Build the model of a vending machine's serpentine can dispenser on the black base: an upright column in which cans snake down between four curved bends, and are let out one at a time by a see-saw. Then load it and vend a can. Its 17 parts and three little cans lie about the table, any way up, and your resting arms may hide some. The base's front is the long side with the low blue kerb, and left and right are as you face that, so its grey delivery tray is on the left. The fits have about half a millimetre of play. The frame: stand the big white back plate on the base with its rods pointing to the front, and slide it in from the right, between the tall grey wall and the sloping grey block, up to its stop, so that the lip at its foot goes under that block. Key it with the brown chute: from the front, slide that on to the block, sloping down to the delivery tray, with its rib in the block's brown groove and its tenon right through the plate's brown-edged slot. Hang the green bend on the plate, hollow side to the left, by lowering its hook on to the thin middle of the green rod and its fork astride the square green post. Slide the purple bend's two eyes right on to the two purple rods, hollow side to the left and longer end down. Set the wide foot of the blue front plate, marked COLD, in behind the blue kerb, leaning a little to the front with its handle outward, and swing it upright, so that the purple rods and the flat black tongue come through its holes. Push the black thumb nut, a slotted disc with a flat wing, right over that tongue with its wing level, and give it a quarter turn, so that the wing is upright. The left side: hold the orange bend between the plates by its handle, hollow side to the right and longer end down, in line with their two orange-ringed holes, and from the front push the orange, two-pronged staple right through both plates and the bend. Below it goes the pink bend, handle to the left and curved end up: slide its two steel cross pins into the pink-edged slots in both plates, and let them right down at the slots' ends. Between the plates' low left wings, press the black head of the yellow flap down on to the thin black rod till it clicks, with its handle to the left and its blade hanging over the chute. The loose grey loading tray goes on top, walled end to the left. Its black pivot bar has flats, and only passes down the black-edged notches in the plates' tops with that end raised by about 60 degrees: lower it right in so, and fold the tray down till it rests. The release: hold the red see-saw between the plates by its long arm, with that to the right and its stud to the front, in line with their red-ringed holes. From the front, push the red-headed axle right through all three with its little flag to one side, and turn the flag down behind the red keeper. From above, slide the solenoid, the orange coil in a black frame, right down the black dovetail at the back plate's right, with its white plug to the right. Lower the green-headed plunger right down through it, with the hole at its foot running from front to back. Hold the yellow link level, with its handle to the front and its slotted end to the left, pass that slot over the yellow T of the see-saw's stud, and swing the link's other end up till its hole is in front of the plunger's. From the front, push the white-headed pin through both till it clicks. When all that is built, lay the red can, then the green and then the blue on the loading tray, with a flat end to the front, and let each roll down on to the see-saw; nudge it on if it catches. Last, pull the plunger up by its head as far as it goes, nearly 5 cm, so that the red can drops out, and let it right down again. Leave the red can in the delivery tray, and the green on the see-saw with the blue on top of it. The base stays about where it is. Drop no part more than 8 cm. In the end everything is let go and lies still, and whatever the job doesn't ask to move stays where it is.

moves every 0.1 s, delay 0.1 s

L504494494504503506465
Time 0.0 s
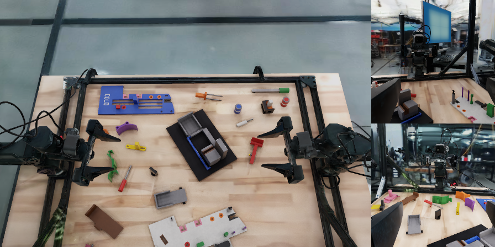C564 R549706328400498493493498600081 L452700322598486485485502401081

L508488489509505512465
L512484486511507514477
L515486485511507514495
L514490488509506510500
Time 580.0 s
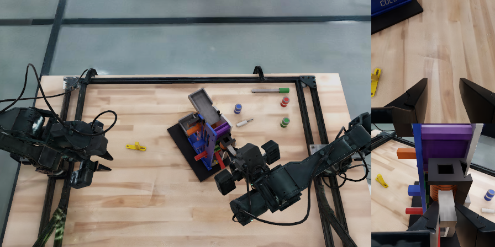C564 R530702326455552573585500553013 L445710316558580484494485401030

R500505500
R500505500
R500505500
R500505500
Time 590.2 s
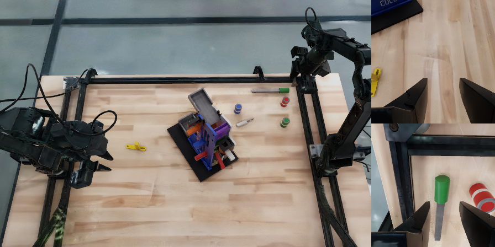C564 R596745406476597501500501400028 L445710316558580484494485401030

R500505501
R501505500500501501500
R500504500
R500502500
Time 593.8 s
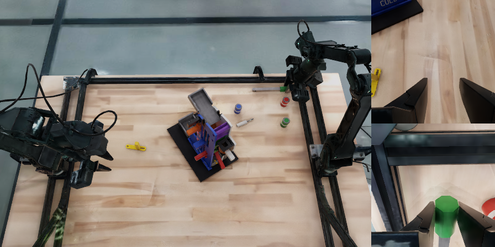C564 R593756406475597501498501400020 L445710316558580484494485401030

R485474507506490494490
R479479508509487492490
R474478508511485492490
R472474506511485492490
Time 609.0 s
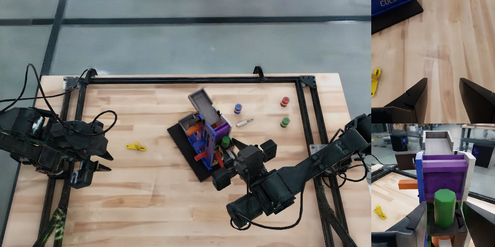C564 R528696329451528583586502550034 L445710316558580484494485401030

R509482498492505508500
R504481512489507511500
R501481521487509513500
R502484521486509513500
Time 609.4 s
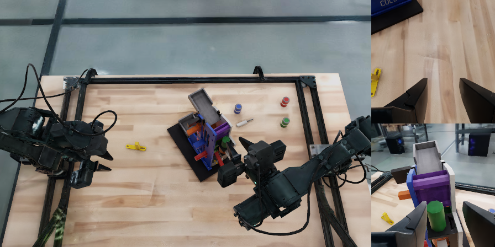C564 R531689329454532583589518542034 L445710316558580484494485401030

R502488523486509512500
R501491523486509510500
R500496524486510509500
R501499524485510509500
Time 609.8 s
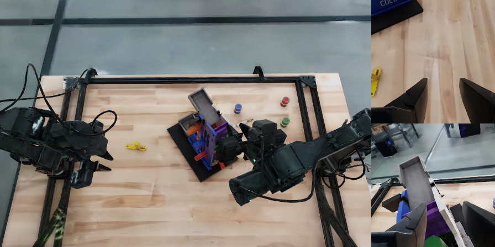C564 R531685338459541582589538525034 L445710316558580484494485401030

R500504525485511509500
R499508526485511508500
R498512527485511507500
R498514528485510507500
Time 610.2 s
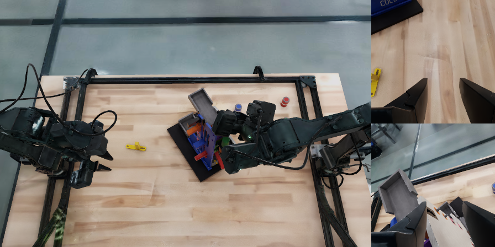C564 R531688347467554578586551502034 L445710316558580484494485401030

R498517529485511507500
R498519530485511507500
R499521530485510506500
R499522530486510506500
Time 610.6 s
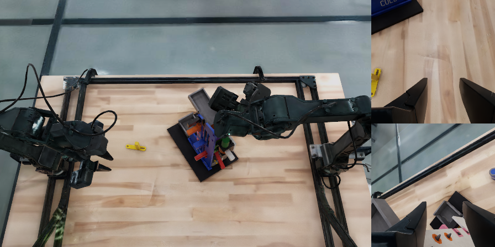C564 R530694358472566570579557478034 L445710316558580484494485401030

R500515521491507505500
R500516521492507505500
R501520525490508505500
R502518524490507504500
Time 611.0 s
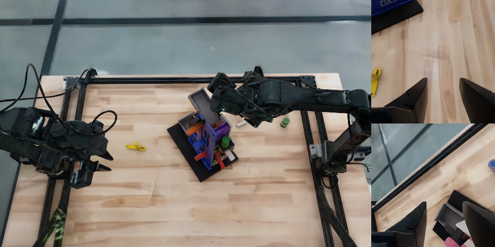C564 R529701368475574563572558461034 L445710316558580484494485401030

R503518522491507505500
R505521525490508506500
R505519523491507505500
R508520522490507505500
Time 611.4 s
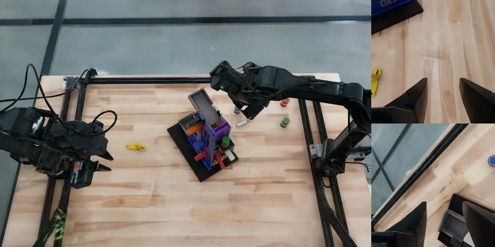C564 R531709377476580555562556446034 L445710316558580484494485401030

R510522523488508506500
R509519520490507505500
R513519516489507505500
R518523515486508506500
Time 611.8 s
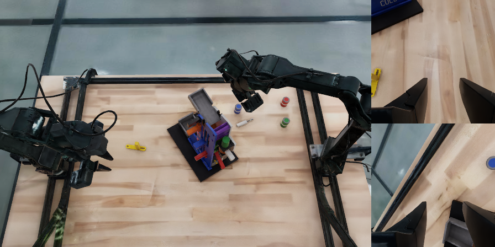C564 R534716385475586545552551432034 L445710316558580484494485401030

R522526509483509506500
R521524502483508506500
R521524493482507504500
R520526488481506502500
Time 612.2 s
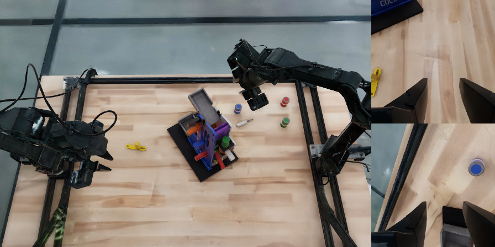C564 R542725388473592528540538416034 L445710316558580484494485401030

R517526481482504499500
R515527478484503497500
R511521481488502497500
R508519483491500495500
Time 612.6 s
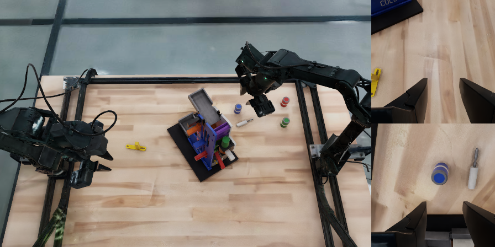C564 R548735381475597508535517408034 L445710316558580484494485401030

R507517484493499494500
R506517485494498494500
R505514488495498495500
R504509491497499497500
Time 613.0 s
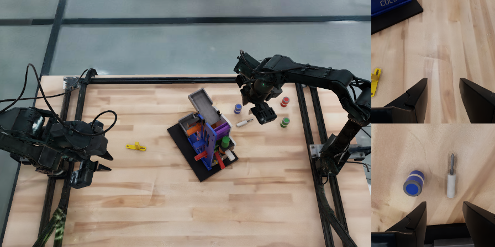C564 R551741375482598499537506407034 L445710316558580484494485401030

R502508494
R501509497499500499500
R500508499
R500507498499500499500
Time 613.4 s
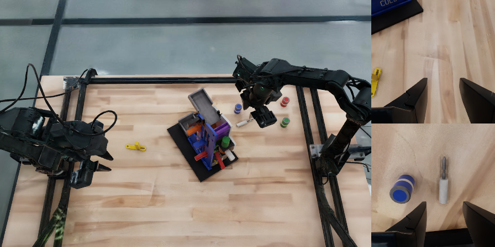C564 R552744373485599497538503407034 L445710316558580484494485401030

R500505498
R500505498
R500505499499500499500
R500506499
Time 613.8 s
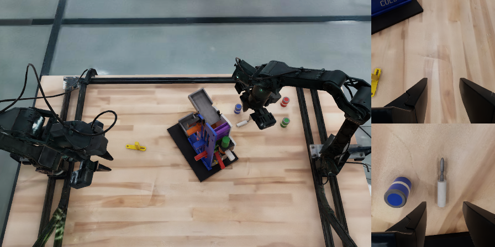C564 R552746372486599496538502407034 L445710316558580484494485401030

R500503499
hold
hold
hold
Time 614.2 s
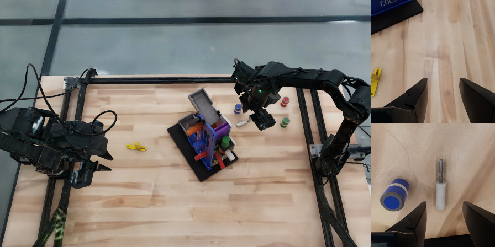C564 R552748372486599495538501407034 L445710316558580484494485401030

hold
R499510500
R499518500
R499518499
R499514500
R499512500
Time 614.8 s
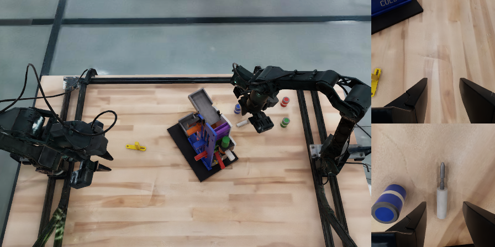C564 R552753371486599495538501407034 L445710316558580484494485401030

R499511500
R499509500
R499505500
R500504500
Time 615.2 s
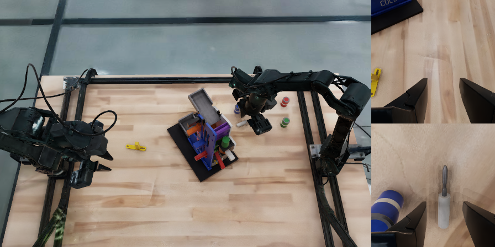C564 R551757371486599495538501407034 L445710316558580484494485401030

R500504500
R500506500
R500506500500499501500
R499505500
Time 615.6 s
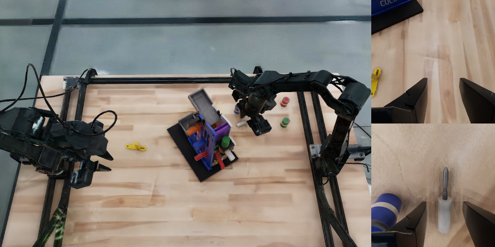C564 R551759371486599495538501407034 L445710316558580484494485401030

R499503500500500500465
R500501500500500500465
R500500500500500500478
R500500500500500500489
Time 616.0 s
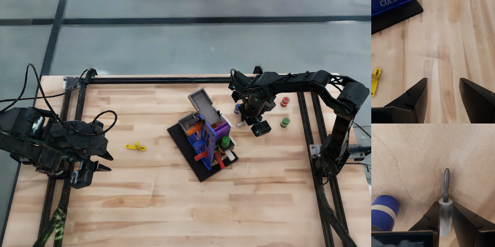C564 R551760371486599495538501408011 L445710316558580484494485401030

R500500500500500500490
R500500500500500500490
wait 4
R501492500
R501483500
R497476499502496499490
R496474498504491499490
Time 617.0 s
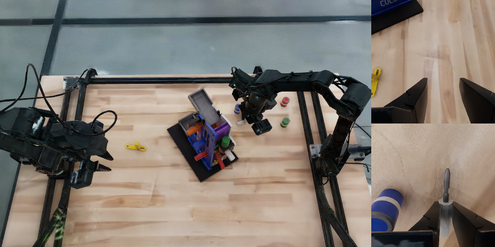C564 R551756371486599495539501408011 L445710316558580484494485401030

R492479498506486499490
R491486499507483498490
R489488500508482498490
R489486501508482499490
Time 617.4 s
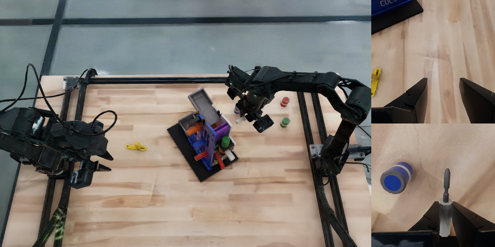C564 R549748370488599500556507417011 L445710316558580484494485401030

R489482504509482500490
R489478506510483501490
R488475508511483502490
R489472509511484502490
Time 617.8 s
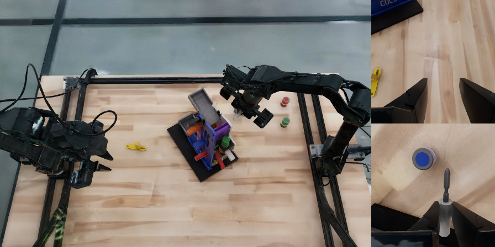C564 R545741372486599510574517435011 L445710316558580484494485401030

R490469510512484502490
R491467511512484502490
R492465511513485502490
R493463511513485501490
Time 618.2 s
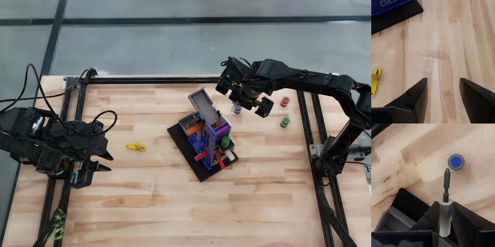C564 R541729377480596522586528457011 L445710316558580484494485401030

R495462510514486501490
R496461510514486501490
R497459509515486500490
R498458507515486500490
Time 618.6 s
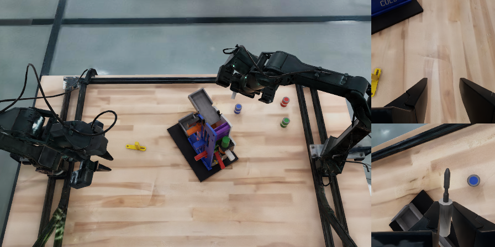C564 R540715382473590534592535481011 L445710316558580484494485401030

R500459505515487499490
R501459504515488499490
R501459501515488498490
R502461499515488497490
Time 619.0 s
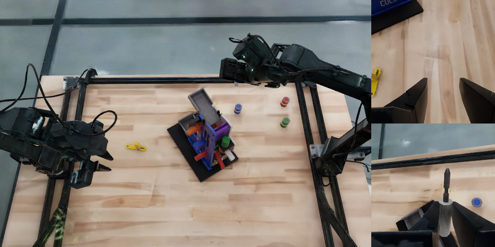C564 R540699384466582546593536505011 L445710316558580484494485401030

R501463494515487497490
R500465491516487497490
R497469486515487496490
R496472483514488495490
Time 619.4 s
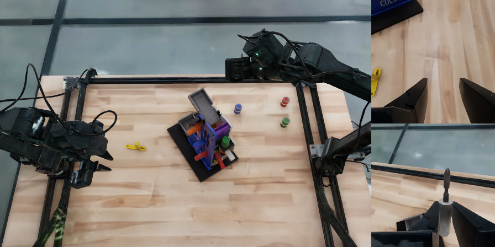C564 R540684383460573556591528529011 L445710316558580484494485401030

R494476479514487495490
R494477476514487495490
R494479473514487495490
R493480472514487495490
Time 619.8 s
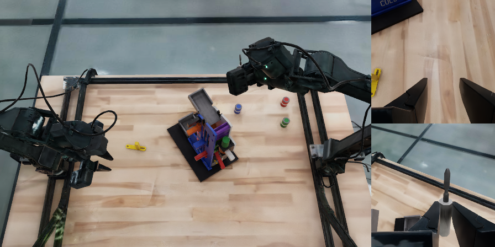C564 R537674375453564561585514550011 L445710316558580484494485401030

R494481470514487495490
R495480469514487496490
R498487482508492498490
R500495494503497499490
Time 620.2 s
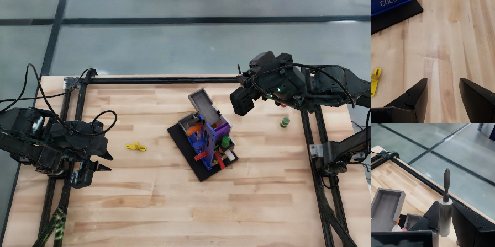C564 R535667364446556563575498566011 L445710316558580484494485401030

hold
hold
hold
hold
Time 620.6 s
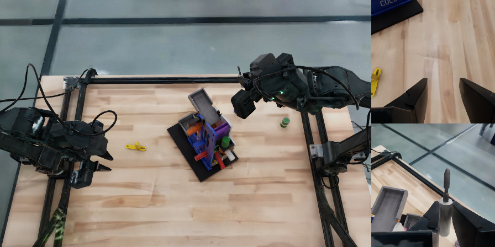C564 R535666363445555563574497567011 L445710316558580484494485401030

R499493487505495499490
R498486474511490497490
R497484467514487496490
R498484467514486496490
R497488466514486496490
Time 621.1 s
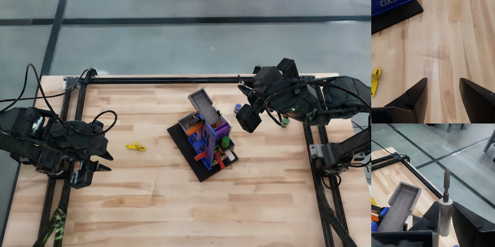C564 R534661353439548562564484575011 L445710316558580484494485401030

R496490465513486496490
R494495464513486495490
R494497464512485495490
R494500464512485495490
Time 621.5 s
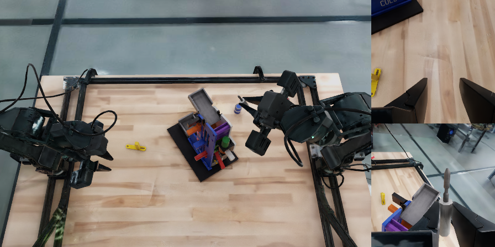C564 R532657340429541557546466582011 L445710316558580484494485401030

R494501463512486495490
R496501476508491497490
R497502476507491498490
R497504470509489497490
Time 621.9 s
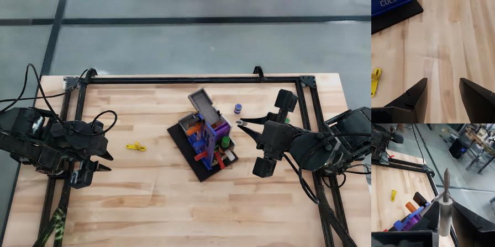C564 R530657328422538550530453583011 L445710316558580484494485401030

R498503474507491497490
R499504475508492497490
R499504470509490497490
R499504474508491498490
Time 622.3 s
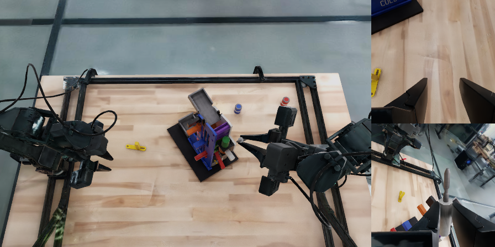C564 R529658317417536543517443580011 L445710316558580484494485401030

R499506474508491497490
R499509468509490497490
R500508471508491497490
R500510473509492497490
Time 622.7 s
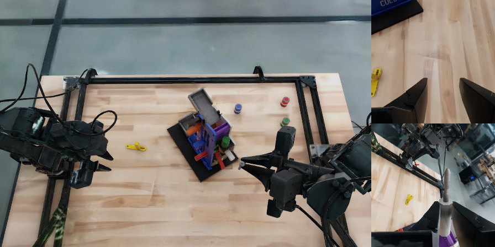C564 R529661305413535535503433574011 L445710316558580484494485401030

R500512470510492497490
R500514469509492496490
R498516471509493496490
R498518471510493495490
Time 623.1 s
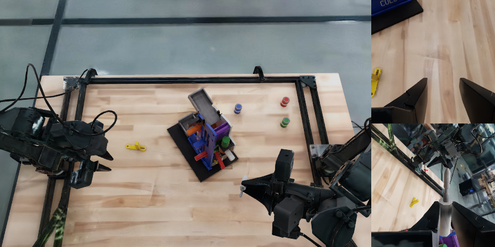C564 R528665293411535530492424565011 L445710316558580484494485401030

R498520471511493495490
R496523474511495494490
R494527477512497493490
R494524481510498494490
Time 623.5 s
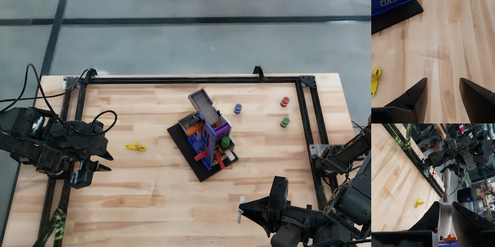C564 R527674282412538528481417552011 L445710316558580484494485401030

R491525490511500492490
R487529496513503489490
R485527510514506487490
R485523521512508487490
